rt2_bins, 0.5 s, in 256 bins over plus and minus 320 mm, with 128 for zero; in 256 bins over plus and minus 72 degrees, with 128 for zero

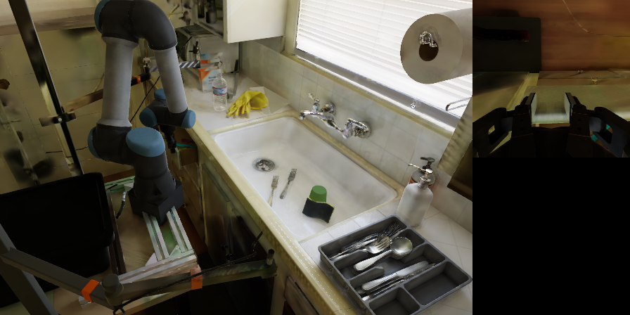R 343 200 95, 4 3 -100, 58 82 5, 36. Camera -634 -672 942, 72 38 -58, 46 -89 0

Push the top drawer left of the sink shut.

0 136 122 128 121 121 127 147
